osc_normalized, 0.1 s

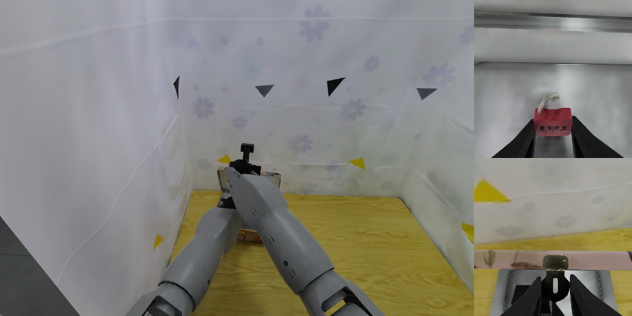R 839 23 247, 78 -14 -61, -18 -98 0, 24. L 833 42 60, 65 -18 -74, -19 -98 7, 31. Base. Camera 152 61 776, 83 0 -55, 0 -100 0

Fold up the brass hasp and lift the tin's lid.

[0.000, 0.000, 0.000, 0.000, 0.000, 0.000, 0.66, 0.002, -0.024, -0.015, 0.015, 0.016, -0.017, 0.57, 0.000, 0.000, 0.000]
